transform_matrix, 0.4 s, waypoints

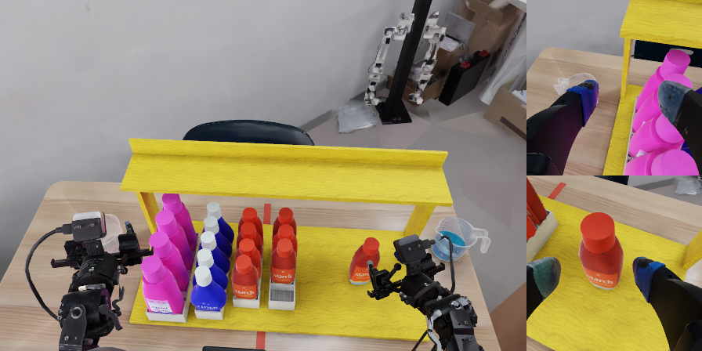R 352 -254 183, 80 35 -49, 40 -92 1, 59. L 322 280 312, 93 18 -31, 19 -98 0, 49. Camera -79 -25 940, 65 4 -76, 5 -100 0
right matrix: 0.449 0.402 0.798 0.352 0.206 -0.916 0.345 -0.254 0.870 0.010 -0.493 0.183; gripper: 0.059
left matrix: 0.303 0.190 0.934 0.322 0.062 -0.982 0.180 0.280 0.951 0.003 -0.309 0.312; gripper: 0.049

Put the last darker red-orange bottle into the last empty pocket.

right matrix: 0.446 0.401 0.800 0.393 0.200 -0.916 0.347 -0.236 0.872 0.006 -0.489 0.170; gripper: 0.060
left matrix: 0.302 0.189 0.934 0.322 0.061 -0.982 0.179 0.280 0.951 0.003 -0.308 0.312
